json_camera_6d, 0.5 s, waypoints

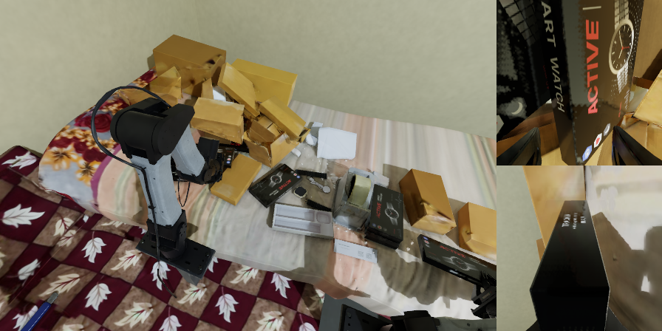R 629 302 613, 36 -44 82, -18 83 52, 20. L -114 -6 878, 13 -11 99, 14 -98 -13, 50. Camera 755, 1 -64 -77
{"right": {"position": [0.629, 0.302, 0.613], "rotation": [0.916, 0.336, -0.220, -0.180, 0.832, 0.525], "gripper": 0.020}, "left": {"position": [-0.114, -0.006, 0.878], "rotation": [-0.982, -0.154, 0.113, 0.140, -0.982, -0.127], "gripper": 0.050}}

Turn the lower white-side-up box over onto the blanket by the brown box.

{"right": {"position": [0.644, 0.305, 0.632], "rotation": [0.907, 0.338, -0.251, -0.186, 0.856, 0.482], "gripper": 0.052}, "left": {"position": [-0.105, -0.024, 0.912], "rotation": [-0.983, -0.149, 0.106, 0.131, -0.979, -0.154], "gripper": 0.045}}
